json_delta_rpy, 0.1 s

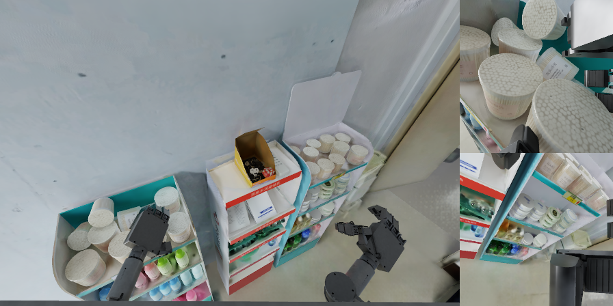R 422 -455 109, 72 16 -67, -17 98 5, 124, tips -60 -28 152, -102 -169 146, -78 -190 142, -6 -90 64. L 395 293 98, 7 49 -87, 95 23 21, 78, tips -57 70 137, -82 170 130, -48 174 130, -11 105 32. Base. Camera 55 0 778, 75 0 -66, 0 -100 0

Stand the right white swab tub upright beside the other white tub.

{"left": {"position": {"x": 0.0, "y": 0.1, "z": -0.9}, "grip": 0.48}}
